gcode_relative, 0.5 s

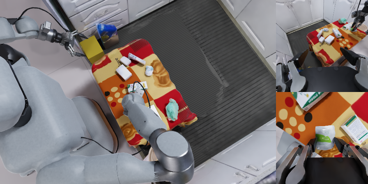R 315 -85 586, 1 1 -100, 64 -77 0, 56. L 252 330 728, 65 -43 -62, -55 -83 0, 100. Camera 269 -211 1700, 10 18 -98, 87 -50 0

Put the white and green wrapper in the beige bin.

T1 G91 G1 X3.7 Y-59.7 Z-0.1 A-1.9 B1.8 C2.6 S45.5
